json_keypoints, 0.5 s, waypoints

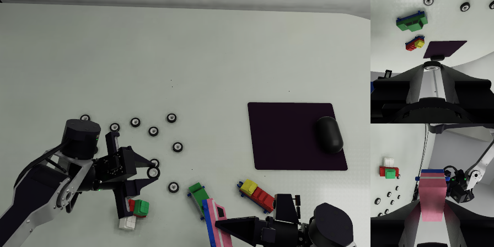R 160 -52 210, 14 99 -9, -24 13 96, 31. L 261 93 196, 29 -70 -65, 95 27 14, 27. Camera 23 16 885, 46 2 -89, 5 -100 1
{"right": {"points": [143.0, -169.9, 221.2, 166.3, -54.9, 185.3, 153.9, -48.4, 234.4]}, "left": {"points": [225.5, 177.2, 273.6, 283.2, 99.4, 199.0, 238.3, 86.5, 192.6]}}

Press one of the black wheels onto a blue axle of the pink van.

{"right": {"points": [143.0, -169.9, 221.0, 164.6, -54.0, 192.0, 155.7, -49.3, 227.2]}, "left": {"points": [184.7, 123.9, 340.0, 217.3, 28.9, 272.2, 184.6, 29.4, 264.1]}}
